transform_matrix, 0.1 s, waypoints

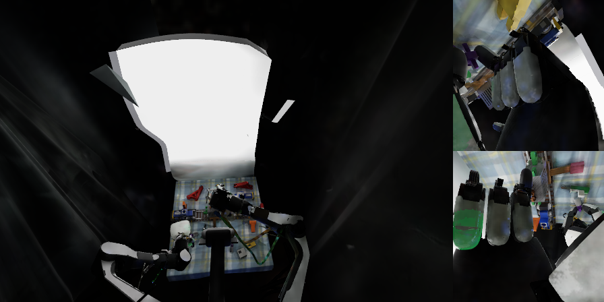R 434 -38 167, -46 -1 -89, -84 -32 44, 90, tips 48 137 67, 57 20 76, 27 85 -6, 44 78 -15, 57 75 -29. L 376 160 14, 27 -57 -78, 93 35 7, 10, tips 38 -90 69, 41 -57 75, 19 -77 4, 34 -75 -9, 48 -74 -22. Camera -47 -45 1183, 64 0 -77, -3 -100 -3
right matrix: 0.292 -0.838 -0.461 0.434 -0.946 -0.324 -0.011 -0.038 -0.140 0.439 -0.887 0.167; gripper: 0.090; thumb: 0.048 0.137 0.067; index: 0.057 0.020 0.076; middle: 0.027 0.085 -0.006; ring: 0.044 0.078 -0.015; little: 0.057 0.075 -0.029
left matrix: -0.234 0.934 0.271 0.376 0.746 0.351 -0.566 0.160 -0.623 0.070 -0.779 0.014; gripper: 0.010; thumb: 0.038 -0.090 0.069; index: 0.041 -0.057 0.075; middle: 0.019 -0.077 0.004; ring: 0.034 -0.075 -0.009; little: 0.048 -0.074 -0.022

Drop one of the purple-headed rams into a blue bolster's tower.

right matrix: 0.297 -0.836 -0.462 0.434 -0.943 -0.332 -0.005 -0.037 -0.149 0.437 -0.887 0.167; gripper: 0.095; thumb: 0.048 0.136 0.067
left matrix: -0.237 0.932 0.275 0.376 0.749 0.355 -0.559 0.160 -0.619 0.074 -0.782 0.016; gripper: 0.000
